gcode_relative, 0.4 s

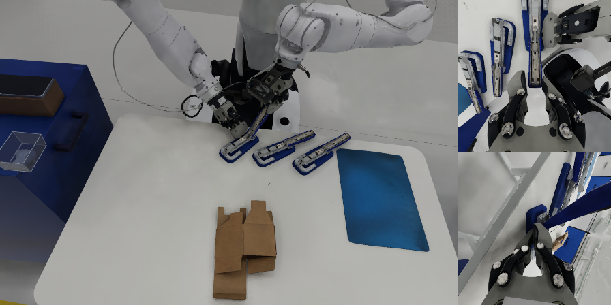R 333 -77 18, 49 63 -60, 37 47 80, 0. L 291 -3 102, 22 -22 -95, -68 -73 1, 25. Camera 926 -90 729, -59 -2 -81, -7 100 3

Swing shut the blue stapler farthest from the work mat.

T2 G91 G1 X24.1 Y-23.3 Z16.9 A0.6 B0.2 C0.1 S18.0
